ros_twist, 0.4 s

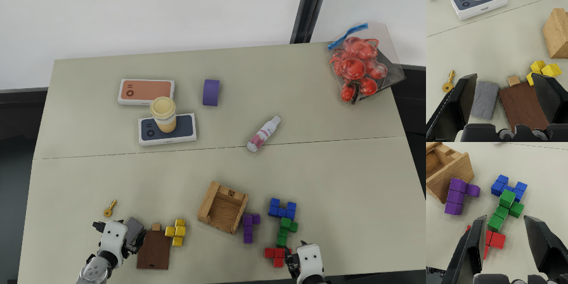R 215 -192 100, 82 24 -52, 27 -96 -1, 39. L 249 217 127, 78 -29 -56, -35 -94 -1, 60. Camera 48 -8 1058, 43 3 -90, 3 -100 -2

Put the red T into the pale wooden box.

right_twist: {linear: {x: -0.087, y: 0.030, z: -0.080}, angular: {x: 0.05, y: -0.21, z: -0.36}}
right_gripper: {position: 0.038}
left_twist: {linear: {x: 0.000, y: 0.000, z: 0.000}, angular: {x: 0.00, y: 0.00, z: 0.00}}
left_gripper: {position: 0.060}
